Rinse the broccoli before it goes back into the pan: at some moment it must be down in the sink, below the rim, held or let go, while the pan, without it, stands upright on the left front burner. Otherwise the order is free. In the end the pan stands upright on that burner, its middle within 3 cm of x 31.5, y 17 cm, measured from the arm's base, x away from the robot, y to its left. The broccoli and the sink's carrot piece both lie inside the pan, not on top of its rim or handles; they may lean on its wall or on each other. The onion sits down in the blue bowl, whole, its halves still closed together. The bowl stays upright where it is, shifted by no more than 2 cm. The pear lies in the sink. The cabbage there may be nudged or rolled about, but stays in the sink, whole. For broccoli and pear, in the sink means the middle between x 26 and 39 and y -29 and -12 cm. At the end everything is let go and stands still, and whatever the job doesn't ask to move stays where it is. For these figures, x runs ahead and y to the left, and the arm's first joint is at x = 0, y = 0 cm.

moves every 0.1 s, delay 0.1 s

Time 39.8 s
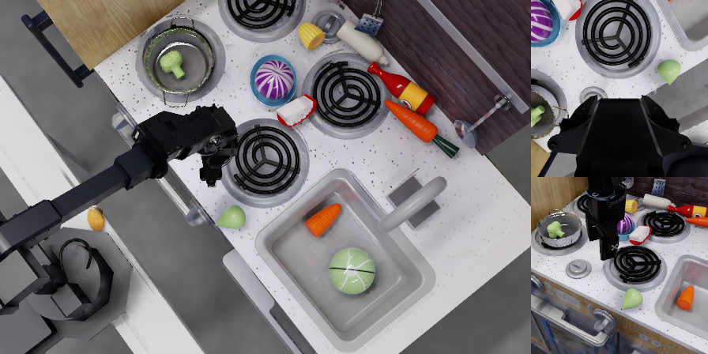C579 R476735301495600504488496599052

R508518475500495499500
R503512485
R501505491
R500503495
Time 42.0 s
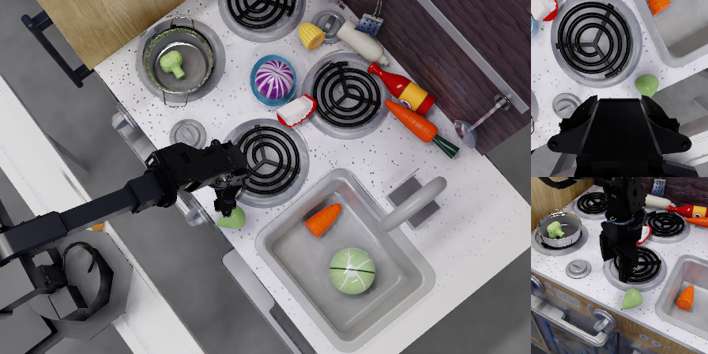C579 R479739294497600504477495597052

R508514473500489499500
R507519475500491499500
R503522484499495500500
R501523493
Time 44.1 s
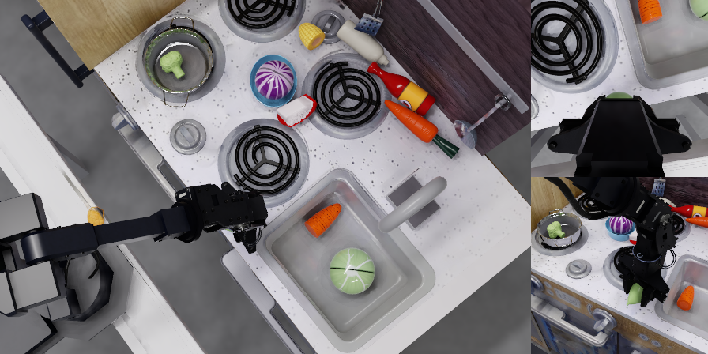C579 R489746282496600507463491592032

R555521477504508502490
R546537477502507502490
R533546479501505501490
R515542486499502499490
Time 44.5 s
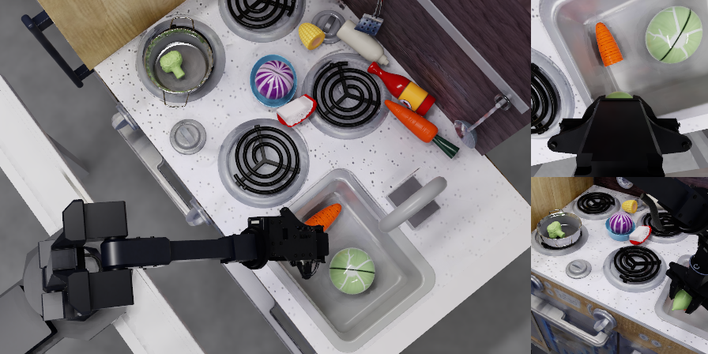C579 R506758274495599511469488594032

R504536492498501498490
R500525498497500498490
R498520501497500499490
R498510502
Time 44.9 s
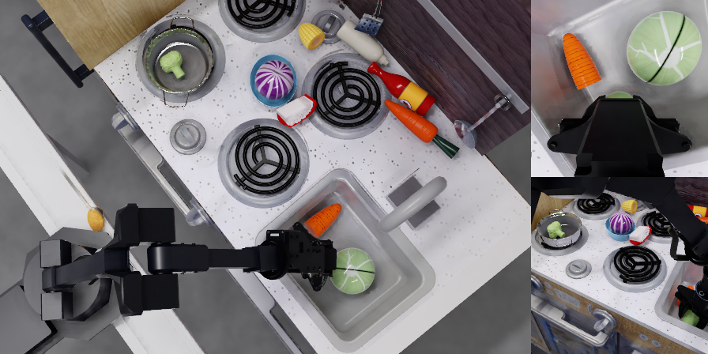C579 R509769272500600508471492595032

R497504502
R499500502
R499500502
R500500502
R500500502
R499500502
R499500502
R500500502
R500500502
R499500502
R499500502
R500500502
R500500502
R499500502
R500500502
R500500502
R499500502
R500500502
R500500502
R499500502
R500500502
R500500502
R499500502
R500500502
R500500502499499500514
R499500502499499500513
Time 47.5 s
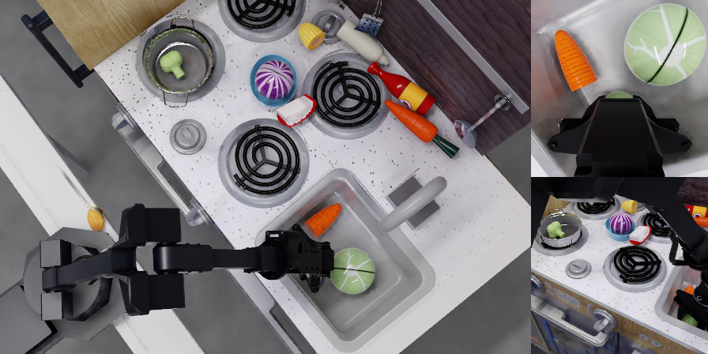C579 R508770271500600508471492595033

R499500502500499500510
R500500503
R499500503
R499500503
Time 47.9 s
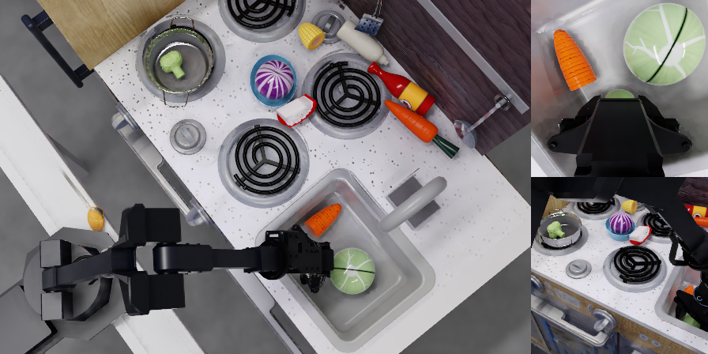C579 R508770271500600508471493595044

R500499503
R500499503
R500500503
R500499503
R500499503
R500500503
R500500503
R500499503
R500499503
R500500503
R500500503
R500499503
R500499503
R500500503
R500500503
R500499503
R500499503
R500500503
R500500503
R500499503
R500499503
R500500503
R500499503
R500499503
R500500503
R501489502501498498500
R502479501503498496500
R508474506506494495493
R514471511508490494493
R515482513508489495500
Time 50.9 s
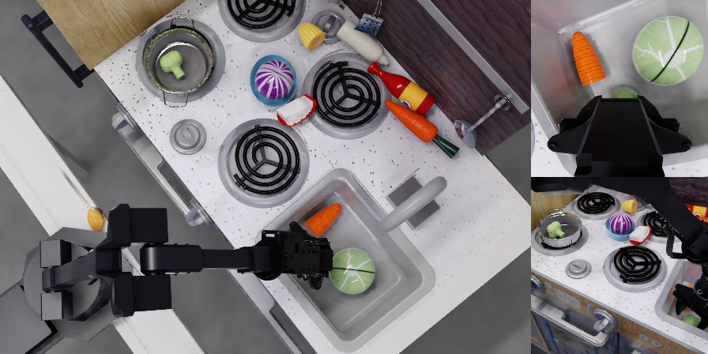C579 R509764274502599514460487591038

R517490515507490495500
R510495510504495498500
R504497504
R501499503
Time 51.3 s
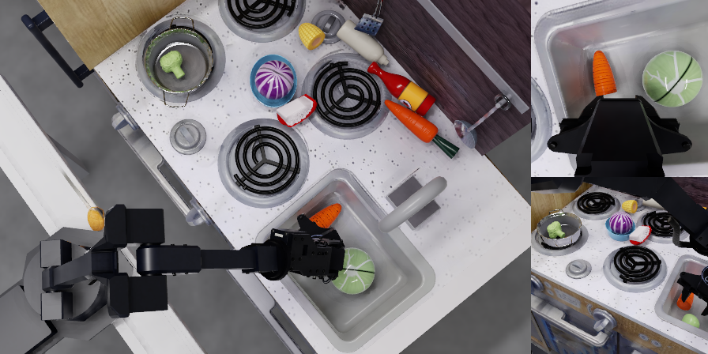C579 R513761276505598521452484587038

R502499503
R502498503
R502498503
R502497503
R502498503
R502498503
R502498503
R502498503
R502498503
R502498503
R502498503
R501499502
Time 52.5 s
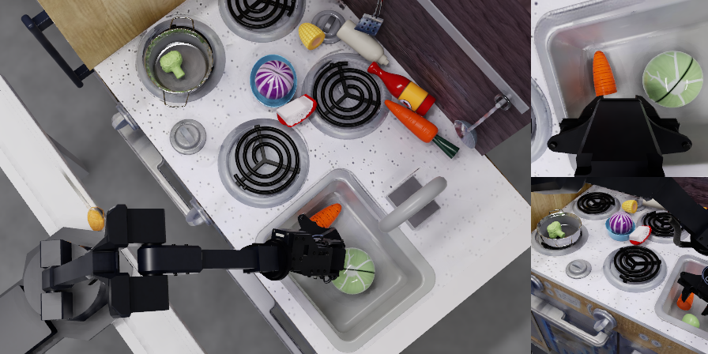C579 R513761276505598521452484587038

hold
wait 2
R505502510505494500500
R509505520509488500500
R508513518511489506500
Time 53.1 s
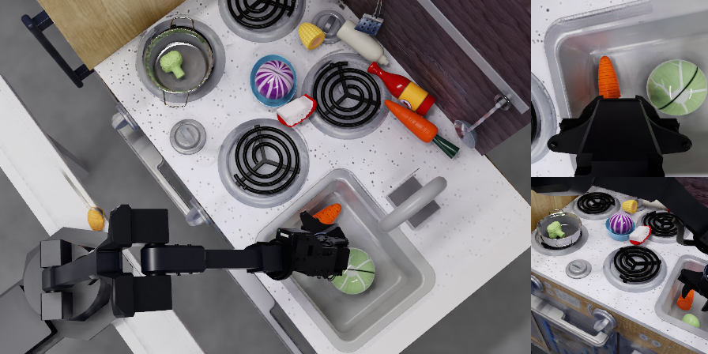C579 R516761280504596528445478581038

R504519516512489511500
R500521510509492515500
R498520504506495519500
R498516501503495517500
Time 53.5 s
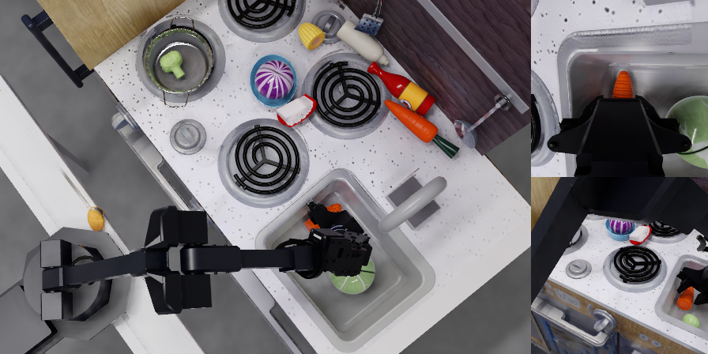C579 R516767286479589541441456567038

R498514499501496514500
R498509498500498508463
R499506498499500503463
R500502497499500501472
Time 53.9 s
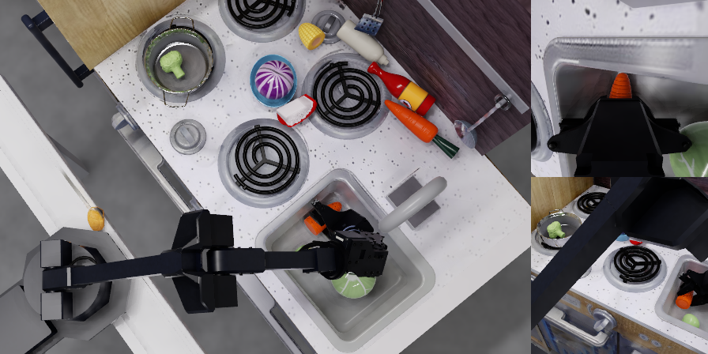C579 R517770286468585542445447564027

R499502497499500500473
R498502498499500500474
R499502498499500501474
R499502497
R499502497
R499502498
R499502498
R499502497
R499502497
R499502498
R499502498
R499502497
R499502497
R499502498
R499502498
R499502497
R499502497
R499502498
R499502498
R499502497
R499502497
R499502498
R499502498
R499502497
R499502497
R499502498
R499502498
R499502497
R501491496499503492490
R502480495499506484490
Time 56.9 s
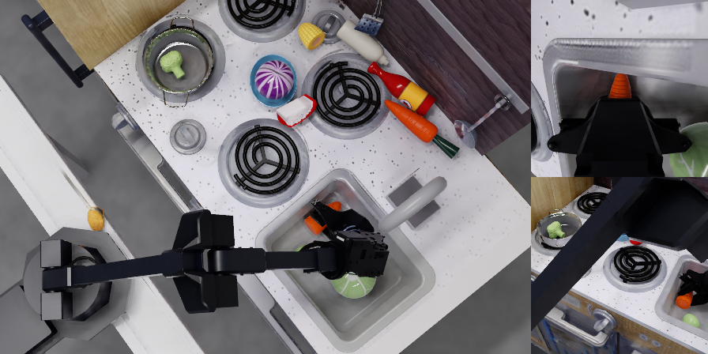C579 R517770286470586542444449565027

R499460495499501479490
R498443496499495476490
R486441510498489482490
R474446523496485490490
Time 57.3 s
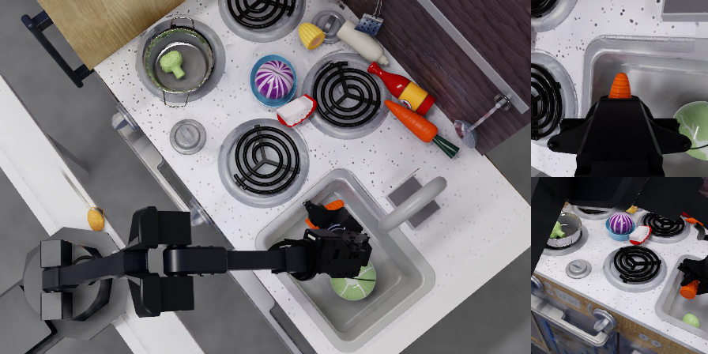C579 R515753285493591541430466563027

R463460538494484495490
R456469548493485497490
R453477552494487499490
R452482553494488500490
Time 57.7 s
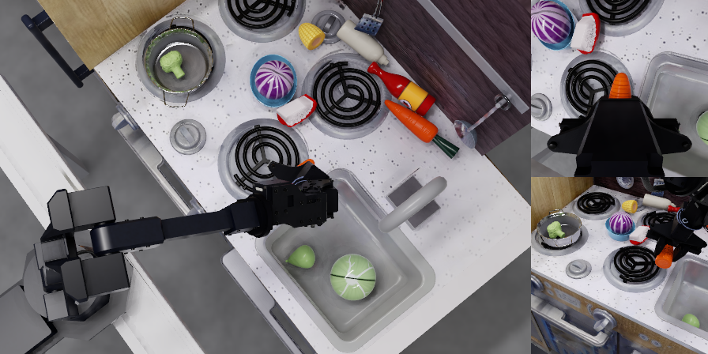C579 R501740301491594532419474553027

R451488553494489500490
R449491554494489500490
R448495554494490500490
R449496553495490500490
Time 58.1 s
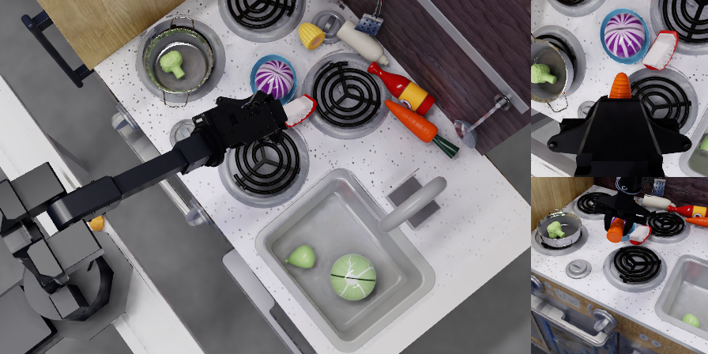C579 R483737321486596523416476548027

R453501549495491501490
R459505545495492500490
R470518529494493501490
R480525516494495502490
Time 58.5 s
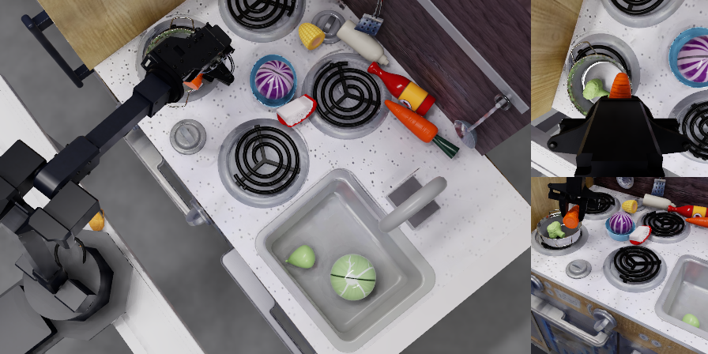C579 R468738338482597515412477542027

R491524507495498501490
R496520503496498500490
R499511501
R499506500
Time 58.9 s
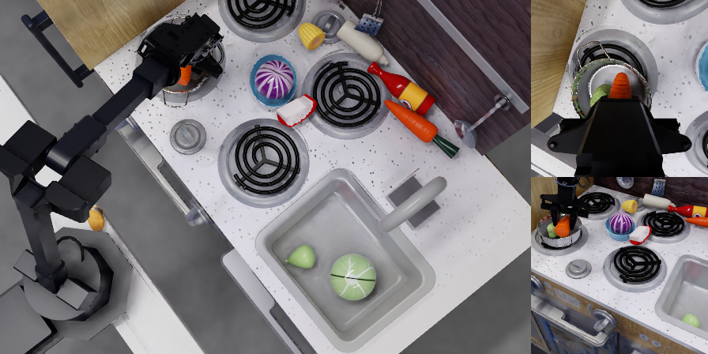C579 R466745339479597510412477542027

R499503500
R499502500
hold
hold
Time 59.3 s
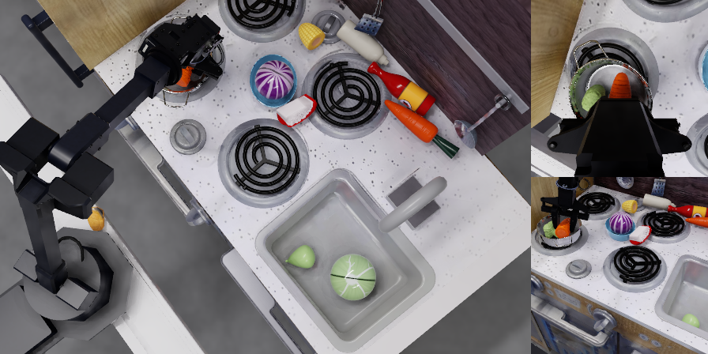C579 R466745339479597509412477542027

hold
hold
hold
hold
R500501500500500500514
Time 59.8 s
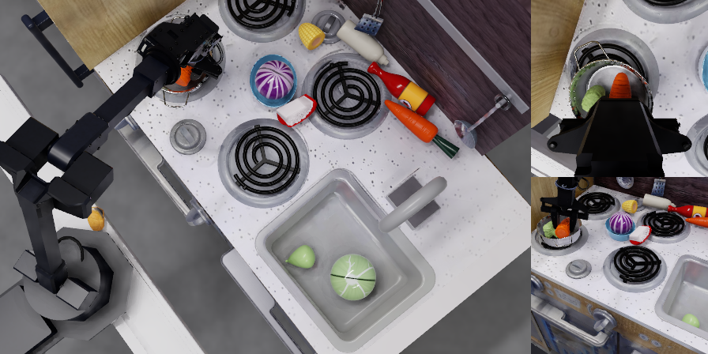C579 R466745340480598509412478541027

R500500500500500500510
R500500500500500500507
hold
hold
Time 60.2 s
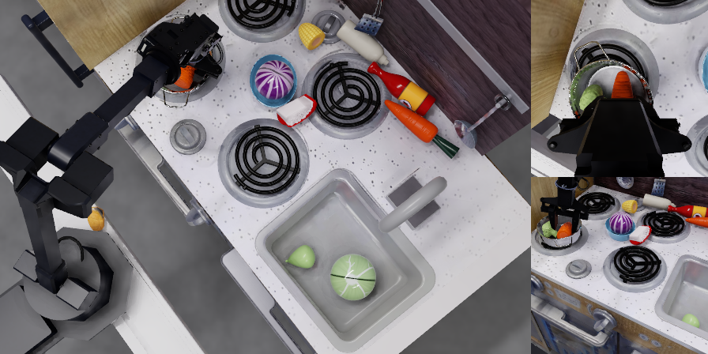C579 R466745340480598509412478541036

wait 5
R500487499500500499500
R500474498499500498500
R493463493498500496500
R486455491500500494500
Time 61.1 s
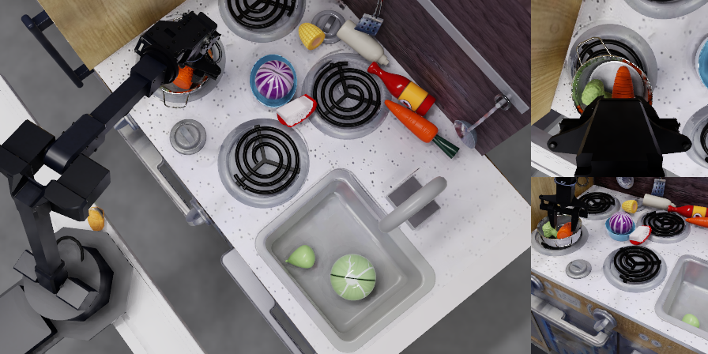C579 R465739338483598506412482544036

R470459484500498493500
R459466477499498492500
R464479479497498493500
R476486487497497493500
